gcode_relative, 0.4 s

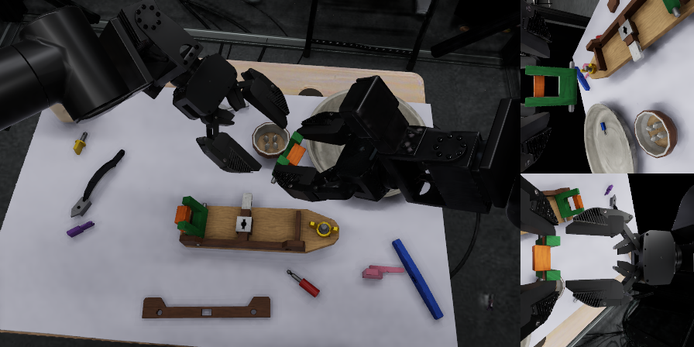R 439 -1 213, 37 70 -61, 90 -42 6, 55. L 449 24 201, -32 -73 -60, 90 -43 5, 70. Camera 155 21 759, 41 3 -91, 7 -100 0

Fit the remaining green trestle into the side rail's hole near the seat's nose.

T1 G91 G1 X0.0 Y0.0 Z0.0 A0.0 B0.0 C0.0 S13.5
T2 G91 G1 X3.2 Y9.8 Z8.0 A0.0 B-0.1 C-0.1 S70.5
